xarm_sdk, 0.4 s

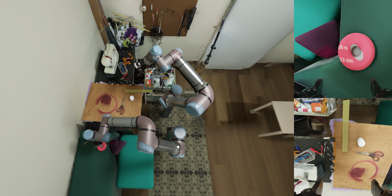R 378 -276 425, 49 0 -87, -1 100 -1, 88. L 743 265 56, 0 0 -100, 90 44 0, 87. Camera 284 394 1450, 1 -38 -93, -100 -2 0
right.set_servo_cartesian([378.4, -275.5, 425.2, -179.5, 29.3, -179.0])
right.set_gripper_position(850)
left.set_servo_cartesian([743.1, 265.5, 55.6, -179.9, 0.0, 116.1])
left.set_gripper_position(844)

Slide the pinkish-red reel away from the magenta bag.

left.set_servo_cartesian([750.3, 311.5, 39.2, -179.8, -0.1, 120.0])
left.set_gripper_position(849)
